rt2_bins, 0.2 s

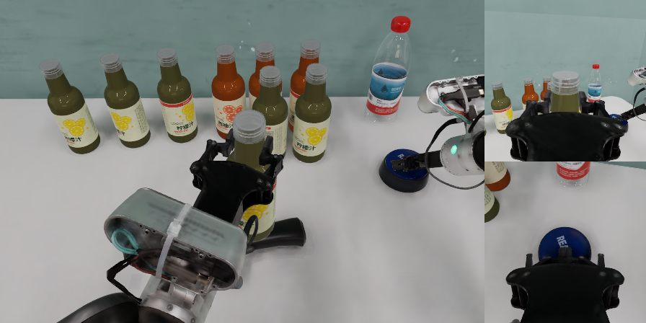R 582 -275 50, 63 7 -77, 11 -99 0, 0. L 432 19 264, 93 -37 0, -37 -93 0, 36. Camera 110 25 588, 68 0 -73, -4 -100 -4

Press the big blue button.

0 129 128 130 128 127 128 255 144 131 128 128 128 128 255
